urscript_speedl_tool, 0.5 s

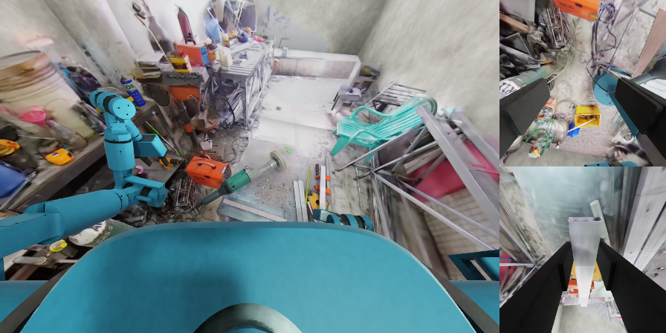R 361 707 208, 10 93 36, -95 -1 30, 26. L -428 514 395, -1 100 0, 100 1 0, 72. Base. Camera 753, 0 81 59, 100 0 0

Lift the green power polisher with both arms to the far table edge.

speedl(in_tool([0.006, -0.005, 0.015, 0.02, 0.00, 0.00]), a=5) # right
rq_move(89) # right
speedl(in_tool([0.000, 0.001, 0.005, 0.00, 0.00, 0.00]), a=5) # left
rq_move(0) # left
set_base([0.000, 0.000, 0.000])
